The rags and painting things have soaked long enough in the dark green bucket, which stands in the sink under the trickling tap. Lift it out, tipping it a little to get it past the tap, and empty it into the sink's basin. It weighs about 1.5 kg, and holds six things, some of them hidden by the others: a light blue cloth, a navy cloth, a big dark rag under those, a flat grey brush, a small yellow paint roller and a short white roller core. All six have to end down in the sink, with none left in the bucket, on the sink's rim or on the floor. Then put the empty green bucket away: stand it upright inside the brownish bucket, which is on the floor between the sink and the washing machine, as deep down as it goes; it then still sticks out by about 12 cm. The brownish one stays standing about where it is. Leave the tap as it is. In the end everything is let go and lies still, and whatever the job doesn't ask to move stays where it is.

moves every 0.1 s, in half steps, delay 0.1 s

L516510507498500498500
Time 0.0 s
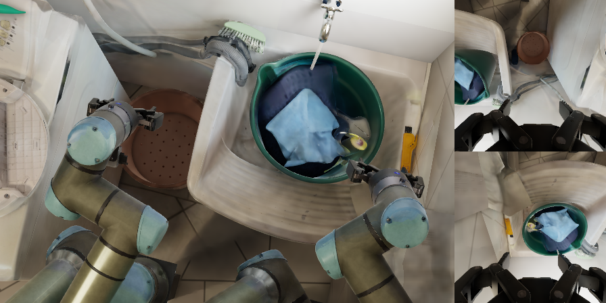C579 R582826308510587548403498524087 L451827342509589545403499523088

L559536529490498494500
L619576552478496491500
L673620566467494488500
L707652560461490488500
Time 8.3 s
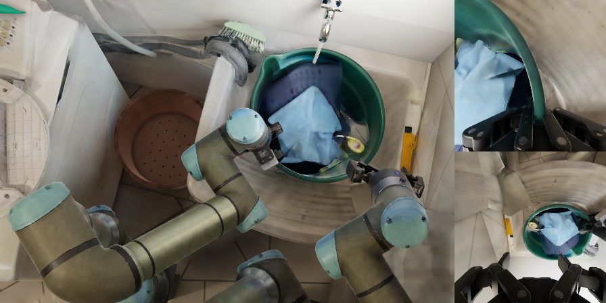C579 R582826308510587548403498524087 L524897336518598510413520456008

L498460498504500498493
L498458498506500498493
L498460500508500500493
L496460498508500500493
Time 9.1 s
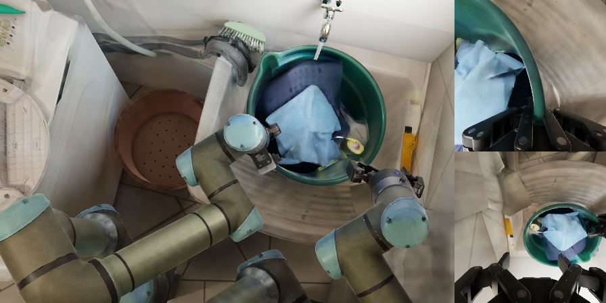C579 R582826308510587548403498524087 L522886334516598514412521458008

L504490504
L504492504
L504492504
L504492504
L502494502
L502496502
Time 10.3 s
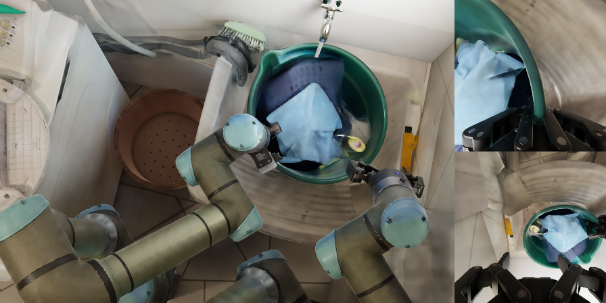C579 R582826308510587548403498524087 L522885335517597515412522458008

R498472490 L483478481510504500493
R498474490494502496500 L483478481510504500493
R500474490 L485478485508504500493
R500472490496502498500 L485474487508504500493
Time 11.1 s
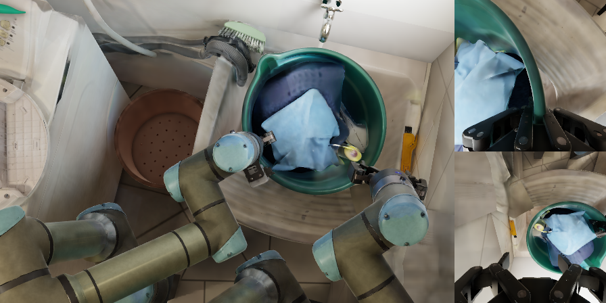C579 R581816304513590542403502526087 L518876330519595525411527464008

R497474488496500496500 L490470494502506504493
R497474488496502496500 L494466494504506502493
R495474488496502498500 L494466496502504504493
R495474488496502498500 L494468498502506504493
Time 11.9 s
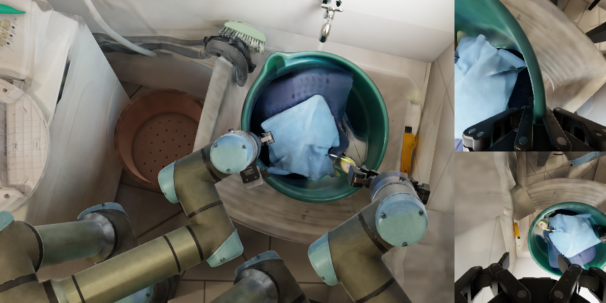C579 R579807300517591538404507527087 L515865329516595526407524471007

R493474486496502498500 L494466502500506506493
R495474486496502498500 L494468502498506506493
R495474486 L494468504498506506493
R495476486496502498500 L494470504498506506493
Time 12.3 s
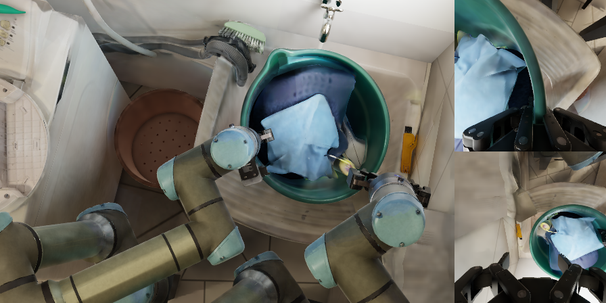C579 R578802297519592535404509527087 L514859330514596526405521475007

R493476486496502498500 L494468504498506508493
R495476486494502496500 L492468504498506508493
R493476486 L492470504498506508493
R493476486496500498500 L492470504498506508493
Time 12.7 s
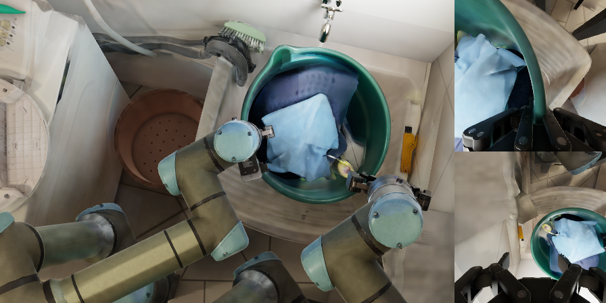C579 R577798295520592532405511528087 L513853330511596524404516478007

R493476486496500498500 L492470504498506508493
R495476484496502496500 L490470504498506508493
R495476484 L490470504498506510493
R493478484496502498500 L490470506498506510493
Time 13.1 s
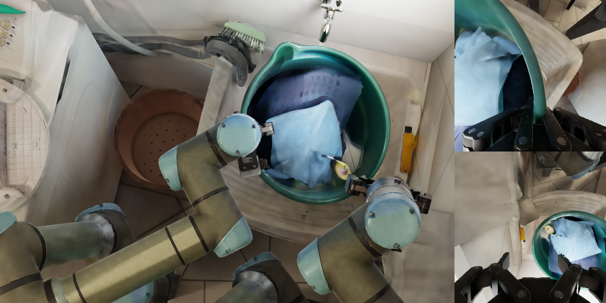C579 R576794292522593530405513528087 L512847331507597523402512482007

R493476484496500498500 L490470506498506510493
R493478484496502496500 L490470506498506510493
R493476484496502496500 L490470506496506510493
R493478484 L490470506496504510493
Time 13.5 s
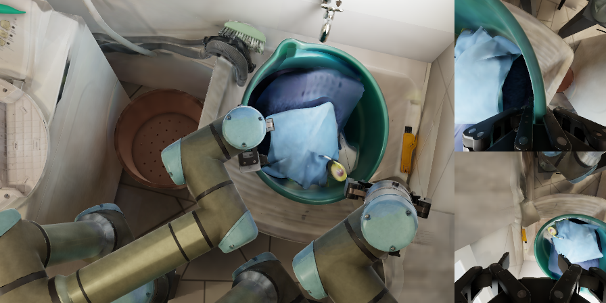C579 R575790289524593528406516529087 L511841332502598522401505486007

R493476484496500498500 L488470507496504510493
R493478484496500498500 L490470504499506512493
R493476482496502496500 L488472507499506512493
R493478482 L488472507497506512493
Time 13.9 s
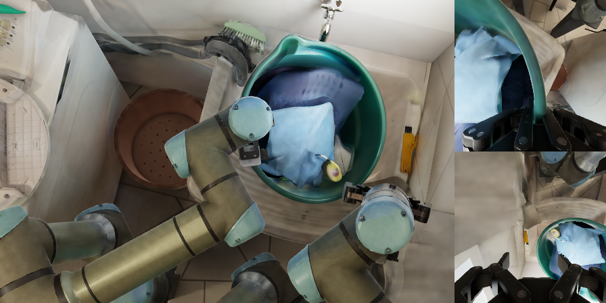C579 R574785286526593525406518529087 L509836334496598520401499489007

R493478482498502496500 L488472509497506512493
R491478482496500496500 L488470509497506512493
R491478482 L488472509499506514493
R493478482496500498500 L488470509497506514493
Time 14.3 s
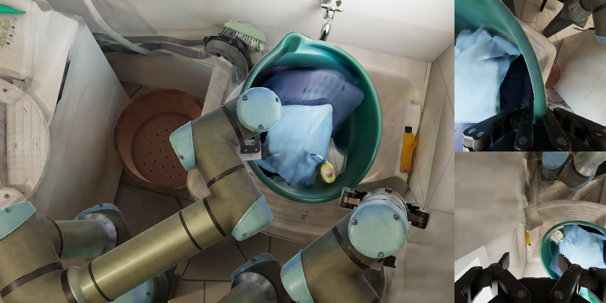C579 R572782283528593523407521529087 L507830335490598519401491493007

R493478482496502498500 L488472509497506514493
R493480482 L490472508497504514493
R491480482496502496500 L488472509497504514493
R493480482 L488472511497504516493
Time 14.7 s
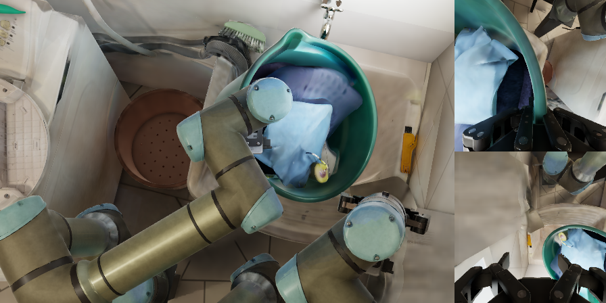C579 R571778280529593521407522530087 L506825337482597518402483496007

R491478482496502496500 L488472509497506514493
R493480482 L486472511497506516493
R491480482496502496500 L486472509497506516493
R493480480 L486472511497504518493
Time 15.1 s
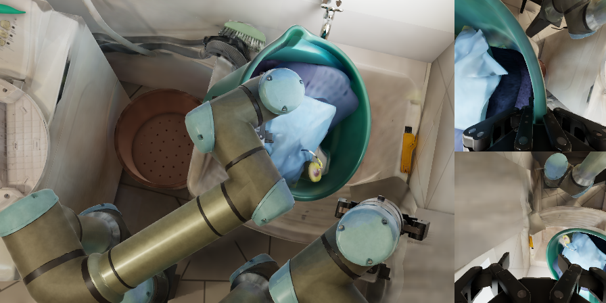C579 R569774277531593518408525530087 L504819339474595517403474500007

R491480480496500496500 L486474511499504516493
R493480480 L488472511497504516493
R491480480496500496500 L486472511497504518493
R493480480 L486472511497504518493
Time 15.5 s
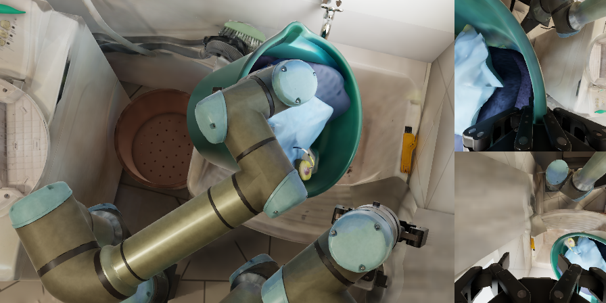C579 R568770273533593516408527530087 L502814341465592517406465502007

R491482480496502496500 L484474511499504518493
R493482480 L486472509499504518493
R491482480496502496500 L486472509499502520494
R493482480 L486472509499502522494
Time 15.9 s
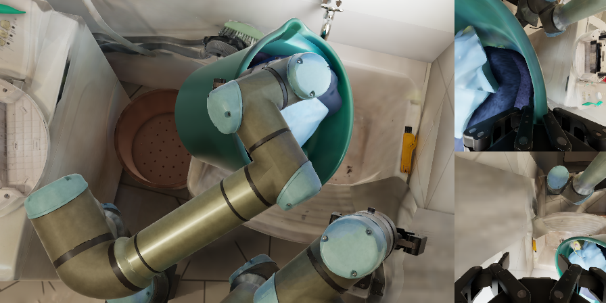C579 R566767269535593514409530530087 L500808343456588517411455505006

R491482480498502496500 L484474509499502522494
R493482480498502496500 L484472509499502522494
R491480478 L482472511501502522495
R491480476496500496500 L483474513501504524495
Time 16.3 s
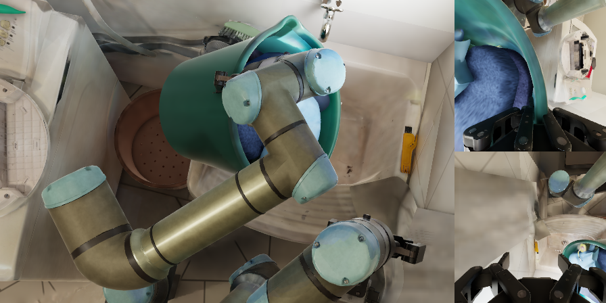C579 R565764266537592512410532530087 L497803345445582517417444505006

R491482476 L483474513501504526495
R491484478496502496500 L484476511499504524495
R491484480 L485480517501504526495
R491482480496502496500 L485484523501508528495
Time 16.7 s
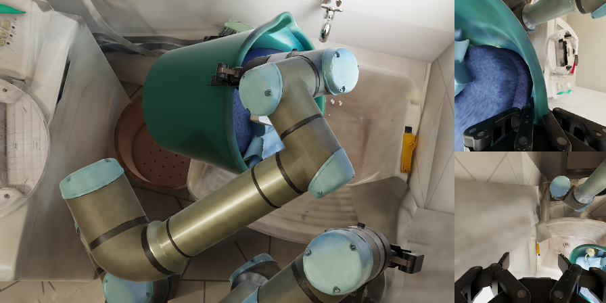C579 R563761262539592510411534530087 L495798347435573519426433506006

R493482478 L485484527504508532495
R495490488 L489490529503510530495
R498496494 L491496530503510530495
L494500532503512528495
